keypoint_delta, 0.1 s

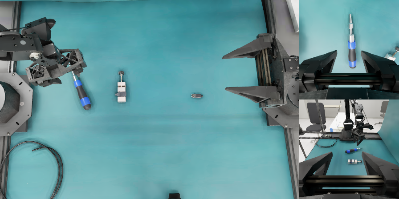R 172 491 159, -100 4 -3, -3 -1 100, 64. L -246 704 215, 4 100 -1, 93 -3 37, 53. Camera 784, 0 98 20, 100 0 0

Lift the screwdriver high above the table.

L502505503486502499498496494
